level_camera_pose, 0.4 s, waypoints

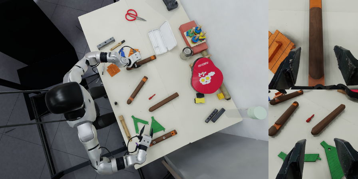R 83 918 -63, 28 37 88, 95 1 -31, 43. L 30 984 379, 65 71 28, 41 -1 -91, 53. Camera 1040, 0 98 19, 100 0 0
R521730234528537588595501469043 L508746345565571528541499409053

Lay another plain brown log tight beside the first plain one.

R521730234528538588595501469044 L512755347565571528541498409049
